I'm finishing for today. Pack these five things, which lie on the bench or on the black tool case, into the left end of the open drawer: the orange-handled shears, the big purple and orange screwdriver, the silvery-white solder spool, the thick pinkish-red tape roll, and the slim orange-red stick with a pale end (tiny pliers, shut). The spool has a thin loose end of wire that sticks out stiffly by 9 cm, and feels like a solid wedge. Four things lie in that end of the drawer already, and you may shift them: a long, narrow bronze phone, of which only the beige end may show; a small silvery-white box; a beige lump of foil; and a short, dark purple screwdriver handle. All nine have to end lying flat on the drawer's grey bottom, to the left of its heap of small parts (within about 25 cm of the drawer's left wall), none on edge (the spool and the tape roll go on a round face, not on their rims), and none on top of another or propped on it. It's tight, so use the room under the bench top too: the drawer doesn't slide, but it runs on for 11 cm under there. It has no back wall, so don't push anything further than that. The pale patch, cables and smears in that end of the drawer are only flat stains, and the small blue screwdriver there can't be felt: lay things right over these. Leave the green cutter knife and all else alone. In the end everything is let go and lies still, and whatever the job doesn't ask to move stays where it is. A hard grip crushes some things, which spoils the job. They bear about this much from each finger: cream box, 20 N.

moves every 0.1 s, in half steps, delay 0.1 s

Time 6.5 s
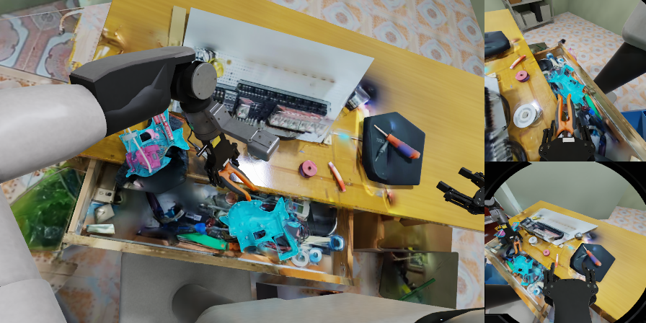C565 R650614288464558573591503542071e644605172 L548668297548580464440499420056e458586273

L503492503
L503492503
L503492503
L503492503
L504494501
L502496501
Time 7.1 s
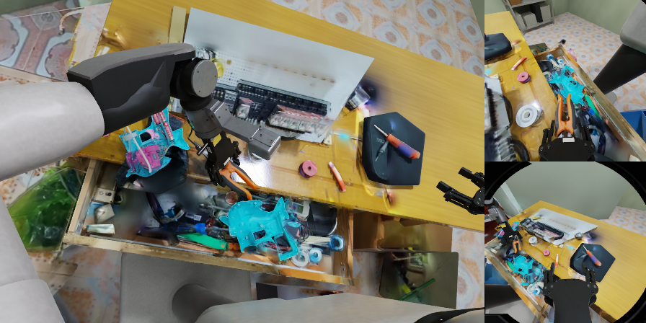C565 R650614288464558573591503542071e644605172 L548666298548580464440500420056e457585273

hold
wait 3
L484476481501484502490
L466452464505468505490
L456456455505464505490
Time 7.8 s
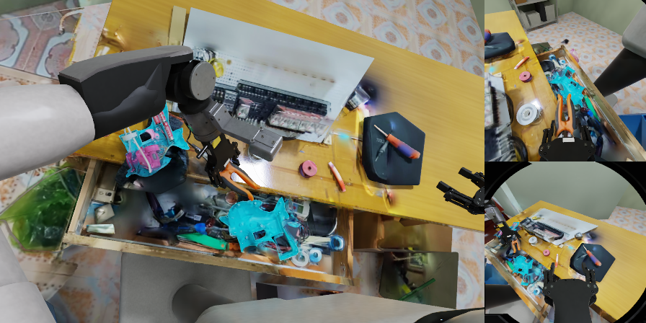C565 R650614288464558573591503542071e644605172 L547663295550581469447500415056e452583269

L459468453503464505490
L459494453499464502490
L462510456500464500490
L465538455498462499490
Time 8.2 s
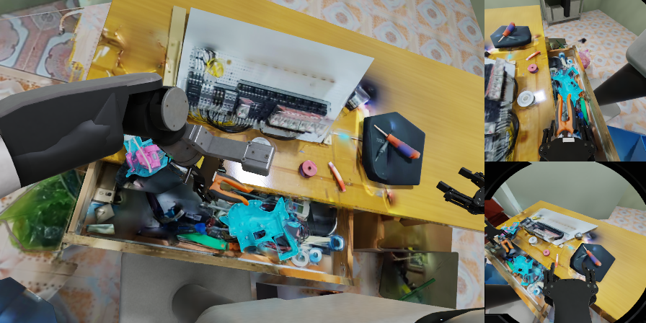C565 R650614288464558573591503542071e644605172 L539658288554583485472501404056e437580256

L469552456497462497490
L470566457495462496490
L473570462495464495490
L477568463495464495490
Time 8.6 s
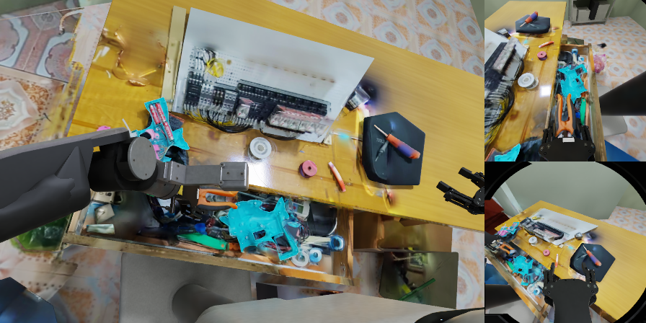C565 R650614288464558573591503542071e644605172 L533668282558581502500502400056e430583243

L480566468495462496490
L487560473497464497490e495532459
L489558478497464495490e499534465
L494548486497462495490
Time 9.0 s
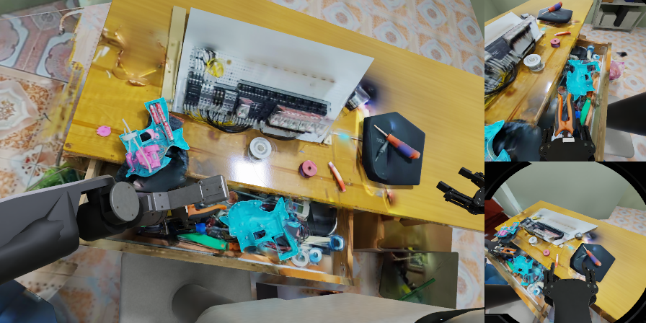C565 R650614288464558573591503542071e644605172 L530679279559579518527502404056e428588234

L492544492499462498490
L499534498499464496490
L501532498499464496490
L501526504501464498490
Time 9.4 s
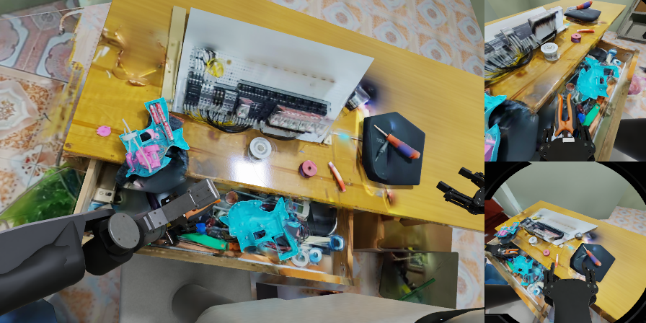C565 R650614288464558573591503542071e644605172 L528686280554577535553501415056e429594231

L503522505499464498490
L504516507499464498490
L504514509500462500490
L508510510501462498490e527552485
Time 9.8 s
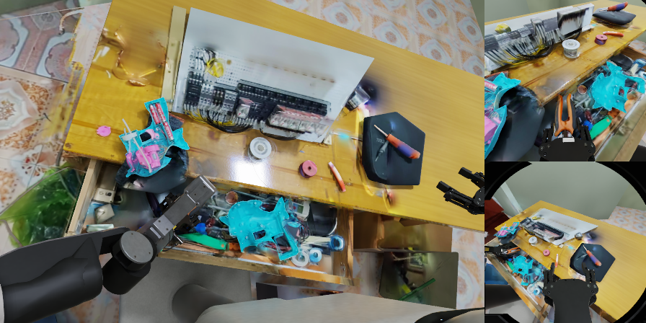C565 R650614288464558573591503542071e644605172 L528690283543576549575501434056e433602230

L510510509499464498490e531552484
L506510508498464499490
L508508510498464499490
L510508515498462499490
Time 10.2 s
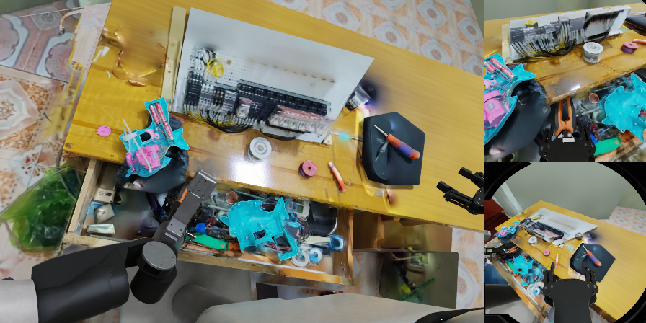C565 R650614288464558573591503542071e644605172 L528691287528576559590501457056e439612229

L509510519498462499490
L512516526496464499490
L509520534496464499490
L508522539498470499490e560548492
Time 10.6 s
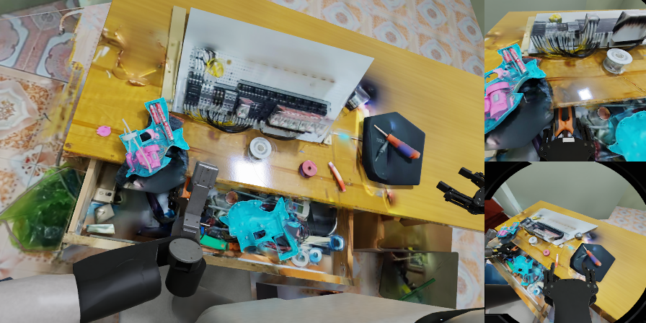C565 R650614288464558573591503542071e644605172 L529693292511577563599500483056e449621229

L507524533496480501490e549538489
L501526525496486501490
L502520521498488501490
L502516517498490501490
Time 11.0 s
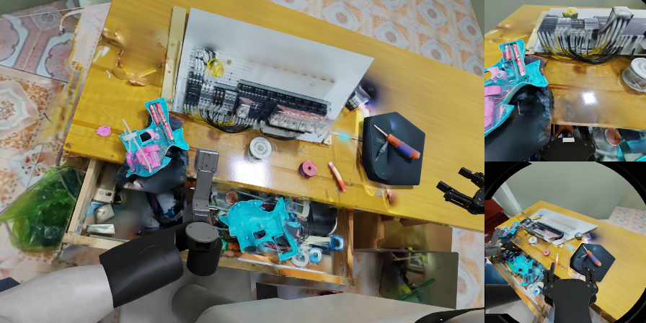C565 R650614288464558573591503542071e644605172 L530697299502578562600500497056e458628229

L503512513
L499512512e513510489
L500512508500498500490e512510485
L499516502
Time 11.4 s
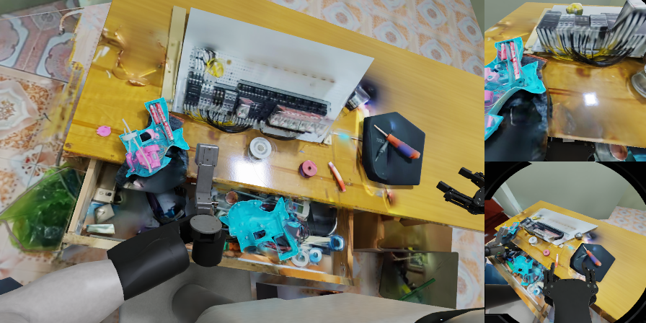C565 R650614288464558573591503542071e644605172 L531700302500579562600500500056e461630229

L501516502498498501490
L499512504
L499506502
hold
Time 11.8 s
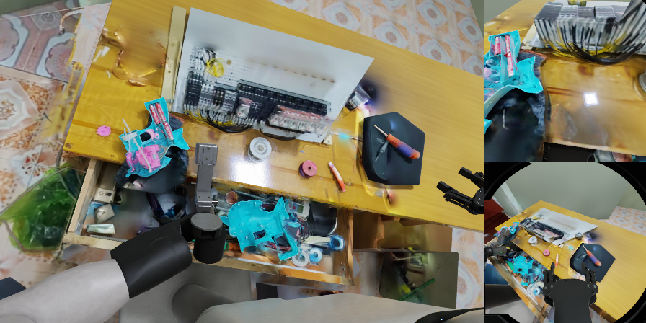C565 R650614288464558573591503542071e644605172 L531702303499579561600500502056e463631228

hold
hold
L500500500500500500514
L500500500500500500507
L500500500500500500505
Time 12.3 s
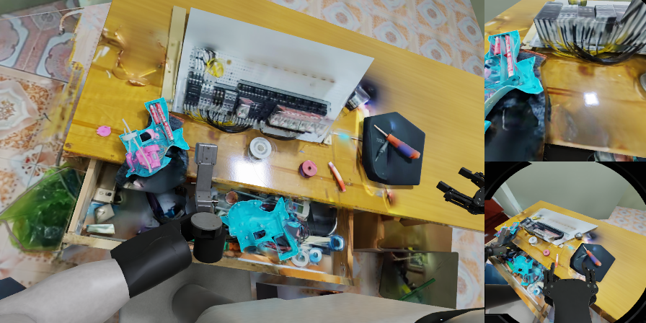C565 R650614288464558573591503542071e644605172 L531702303499579561600500502060e463631228

hold
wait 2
L497478474502506501500
L495454449504514499500
L493454428504526499500
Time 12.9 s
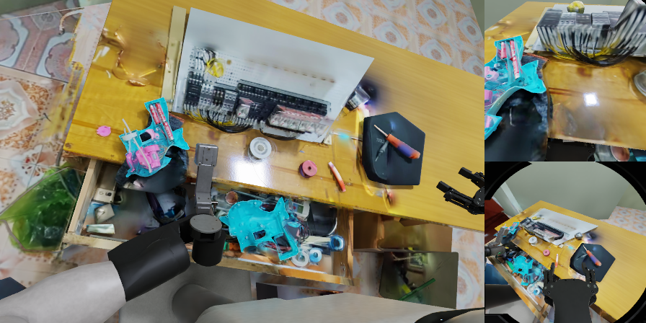C565 R650614288464558573591503542071e644605172 L530699301500578562600500499063e460629227

L489462426506532500500e428460451
L489468433506534500500e431456456
L494472438505534497500
L500468454507536498500
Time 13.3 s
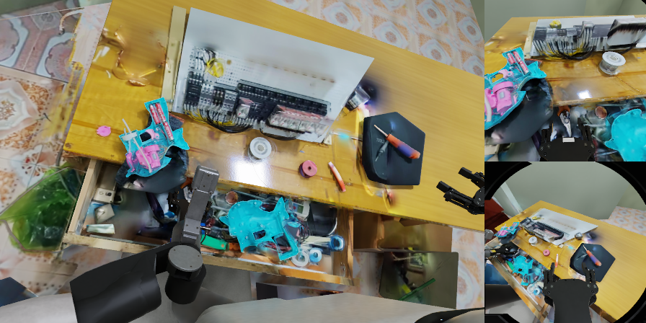C565 R650614288464558573591503542071e644605172 L530690288516574565597500476063e447622220

L506466464506534500500
L519458482506534500500
L531452494505536497500
L547446511505536497500
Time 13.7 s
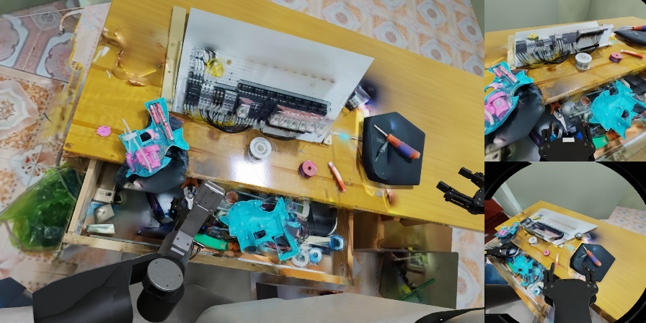C565 R650614288464558573591503542071e644605172 L533682282534571562588500452063e438613220

L559444520505534497500
L565450526505530495500
L563458528505524497500
L561464527502522499500e525520530
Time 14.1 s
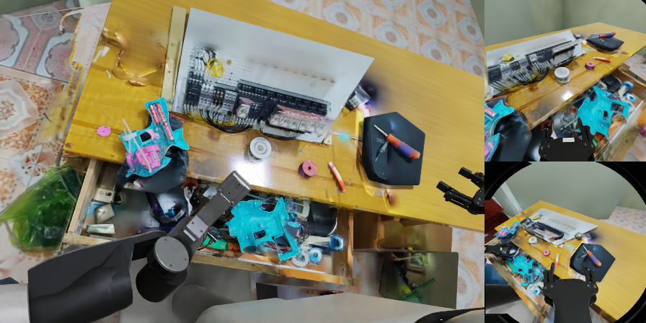C565 R650614288464558573591503542071e644605172 L545673285549569553574500433063e438611227

L565468528503522497500e531524531
L564472530503518497500
L565476528503518497500
L540484519503512497500
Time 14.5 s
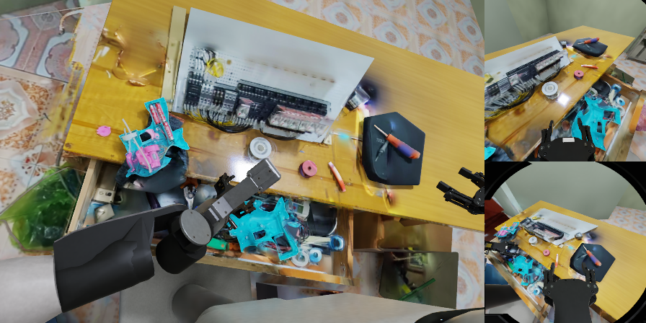C565 R650614288464558573591503542071e644605172 L558668290558568546562499422063e444615234

L540488519502510499500
L557490518502514501500
L571484522502518499500
L542492514501512498500
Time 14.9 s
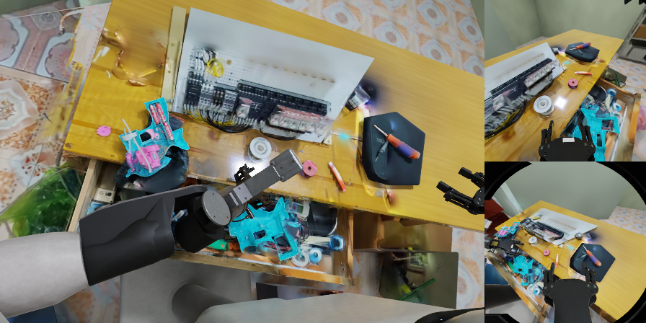C565 R650614288464558573591503542071e644605172 L569665294563567541554500416063e451617241

L541494517502510499500
L557496518501514498500e543512531
L565490520501516498500e551512535
L541492517502508499500
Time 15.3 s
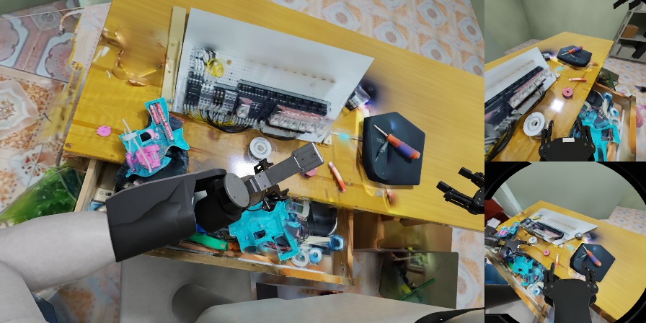C565 R650614288464558573591503542071e644605172 L579664297567566534546499411063e458619248

L533494515502506499500
L535498510500508500500
L533498509500508500500
L525498507
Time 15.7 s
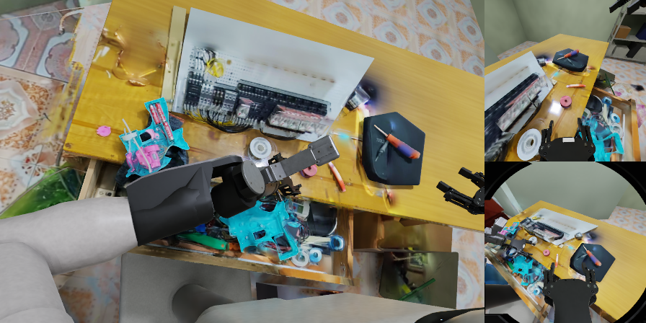C565 R650614288464558573591503542071e644605172 L587662300570565531541500409063e464619253

L519500507502504501500
L518500503
L515500504500504500500
L514500502
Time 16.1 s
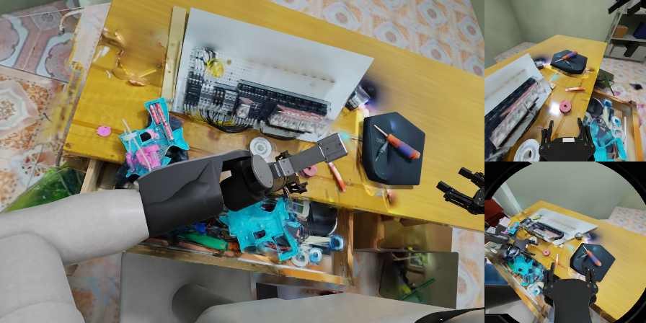C565 R650614288464558573591503542071e644605172 L591662301570565529538500408063e467619256

L513500506501504498500
L514500502
L508502502
L502502499
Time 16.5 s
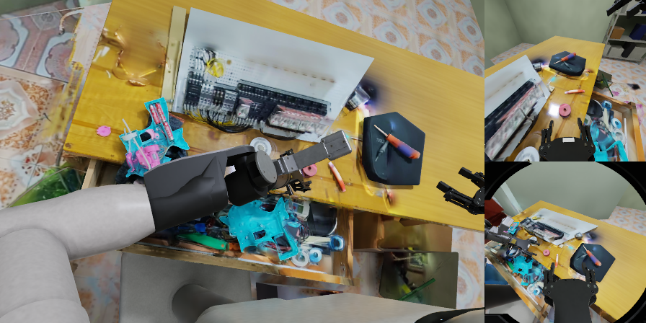C565 R650614288464558573591503542071e644605172 L593662302572564528536500407063e469619257

hold
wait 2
L521522508
L541540516
L537536510
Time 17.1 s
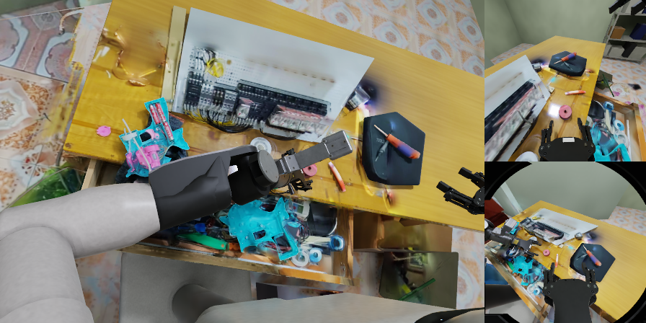C565 R650614288464558573591503542071e644605172 L596664303572564528536500407063e472619258

L533530509
L534532511
L523520506
L515516504
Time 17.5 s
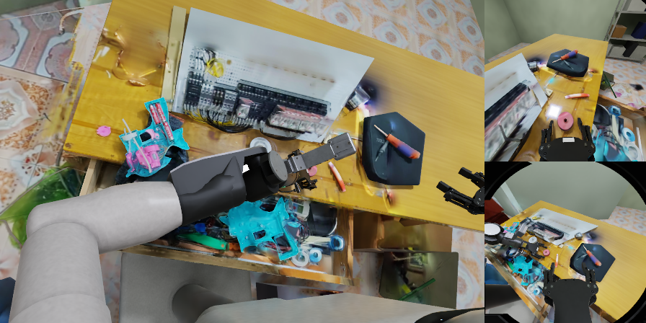C565 R650614288464558573591503542071e644605172 L602671306572564528536500407063e479620260

L517516507
L514512502
L506504500
hold
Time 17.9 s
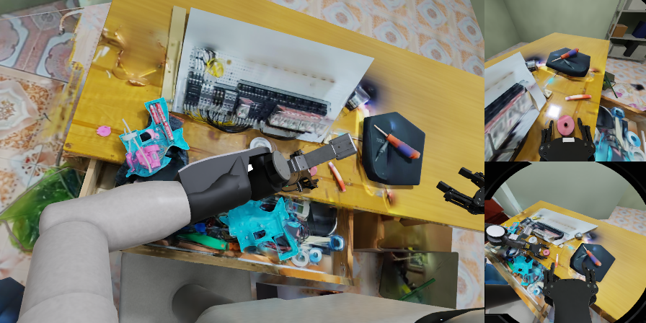C565 R650614288464558573591503542071e644605172 L605673307572564528536500407063e482621260

hold
hold
L501500498500500500460
L500500500500500500460
L500500500500500500460
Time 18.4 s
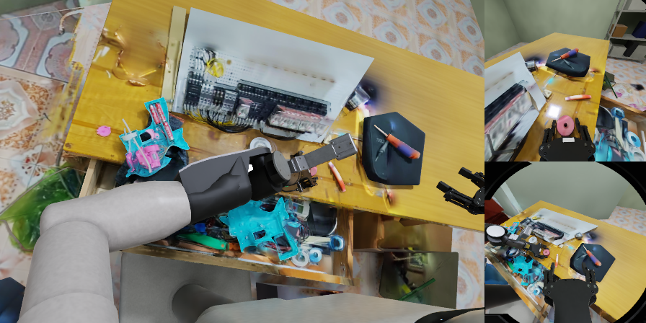C565 R650614288464558573591503542071e644605172 L605673307572564528536500407047e483621260

L500500500500500500460
L500500500500500500460
L500500500500500500460
L500484500
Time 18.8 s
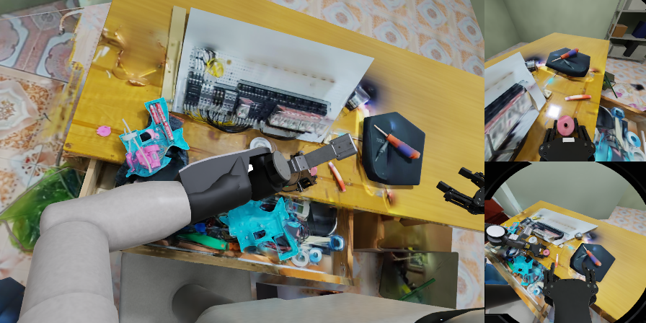C565 R650614288464558573591503542071e644605172 L605673307572564528536500407042e482621260

L500470500
L501458502
L499458504
L499472504
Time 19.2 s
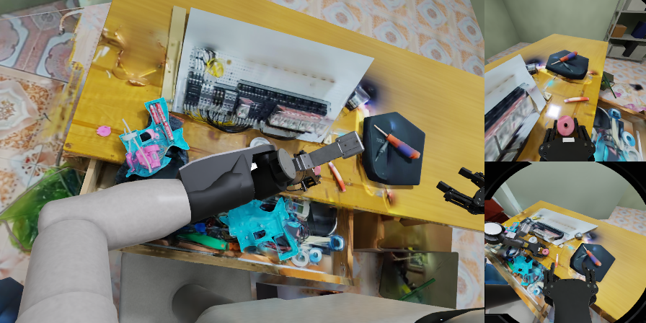C565 R650614288464558573591503542071e644605172 L605668306571565527536500407042e482620261

L498488506
L497498503
L497498503e502506494
hold
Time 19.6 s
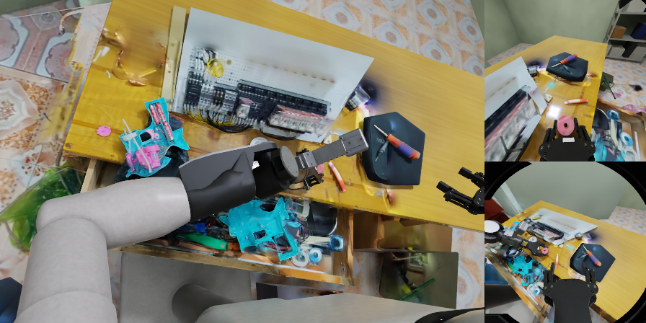C565 R650614288464558573591503542071e644605172 L605666306572564528536500407042e482620261

hold
hold
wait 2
L475500487500494500490
L447498473500488500490
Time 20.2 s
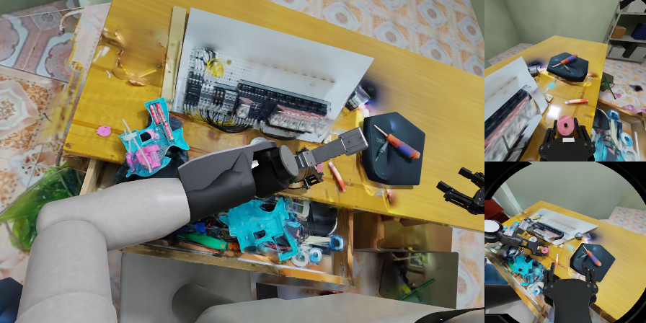C565 R650614288464558573591503542071e644605172 L604665306571564528537500407042e481621260

L433500463499488502490
L459500476500492500490
L458500478498492499490
L443498474498488499490
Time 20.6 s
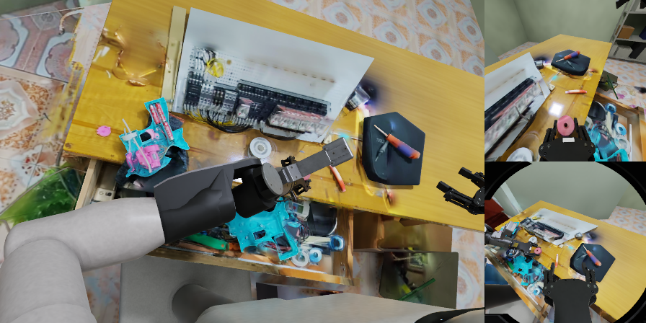C565 R650614288464558573591503542071e644605172 L594665301569564534544500410042e472623253

L432502467500486500490
L453502475500492500490e465512453
L453504475498492501490e468508452
L441504473498488499490
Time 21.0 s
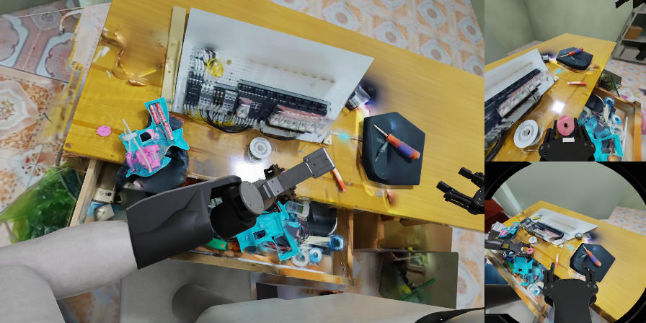C565 R650614288464558573591503542071e644605172 L583665296566565539550501414042e463625244

L432508469498486499490
L452506479499490502490
L452506479499490502490
L440508477500488500490
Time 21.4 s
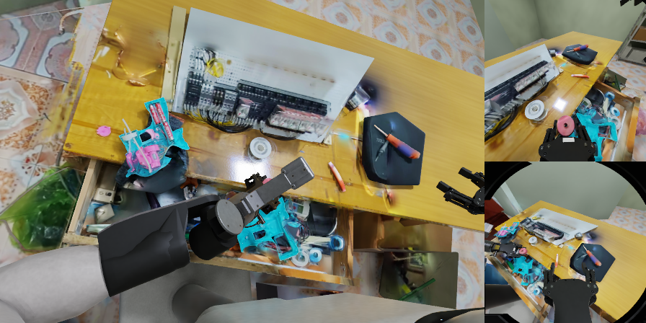C565 R650614288464558573591503542071e644605172 L572666291562565544557500418042e455624235

L429514472499486502490
L450512480499490502490
L451512480498490501490
L439514481499488502490e464478449
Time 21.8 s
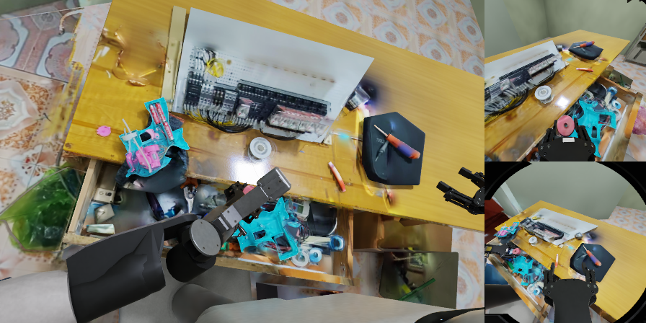C565 R650614288464558573591503542071e644605172 L561668287558565548564500423042e447620226

L430520477498486501490e460470443
L451518480498490501490
L450518484499490502490
L440520486500488500490
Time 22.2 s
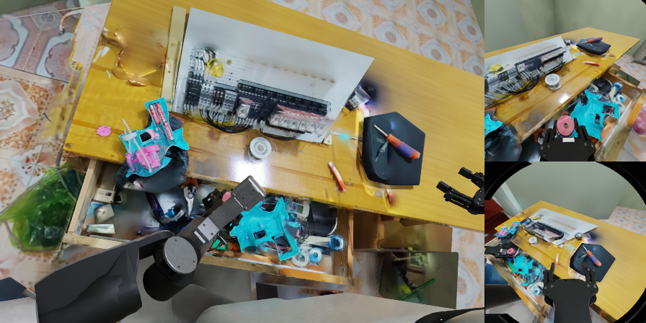C565 R650614288464558573591503542071e644605172 L549670283554566553570500428042e440615218

L427528480497486503490
L448520486497490503490
L451518489498490501490
L438520491499488502490
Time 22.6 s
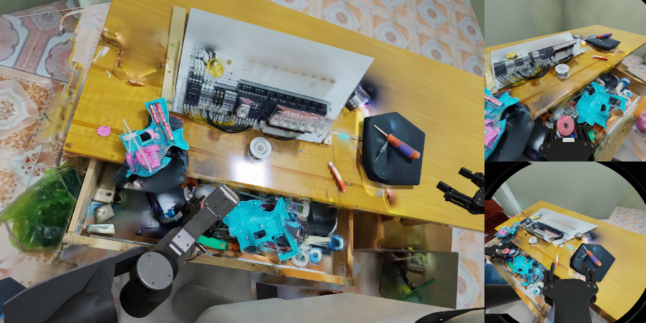C565 R650614288464558573591503542071e644605172 L538674280549567556576500434042e435609213

L427530488497486503490
L446524491497490503490
L447524498499488504490
L437524501499484502490e489476480
